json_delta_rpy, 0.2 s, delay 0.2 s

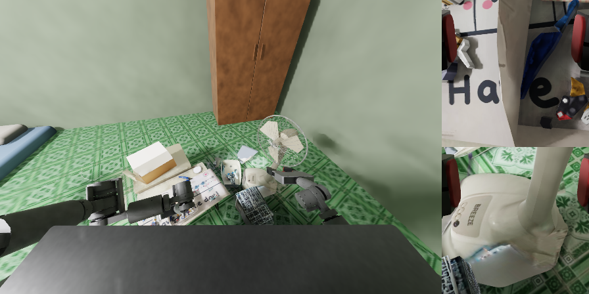R 693 -422 153, 73 -3 -68, -2 -100 2, 106. L 428 373 53, 23 51 -83, 43 -82 -38, 106. Base. Camera 134 -1 952, 71 1 -70, 0 -100 -1

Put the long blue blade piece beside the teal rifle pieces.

{"left": {"position": {"x": 2.3, "y": -2.8, "z": 0.1}}}
